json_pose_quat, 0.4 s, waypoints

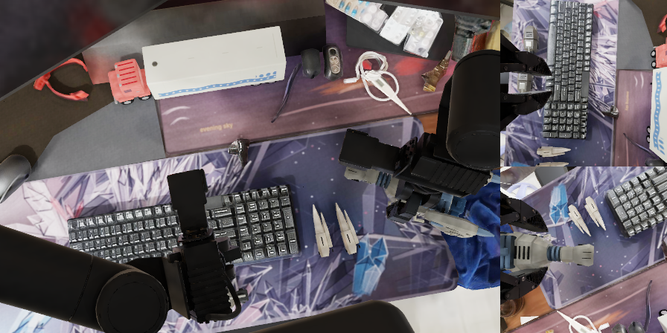R 290 -231 97, 1 0 -100, 89 -45 1, 63. L 241 91 124, 21 1 -98, 4 -100 0, 29. Camera 167 36 1088, 19 -3 -98, -17 -99 0
{"right": {"position": [0.290, -0.231, 0.097], "rotation": [0.001, 0.852, 0.524, 0.005], "gripper": 0.063}, "left": {"position": [0.241, 0.091, 0.124], "rotation": [0.003, -0.994, -0.018, -0.104], "gripper": 0.029}}

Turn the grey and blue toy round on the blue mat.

{"right": {"position": [0.302, -0.231, 0.095], "rotation": [0.003, 0.955, 0.298, 0.003], "gripper": 0.021}, "left": {"rotation": [0.007, -0.995, -0.023, -0.101]}}
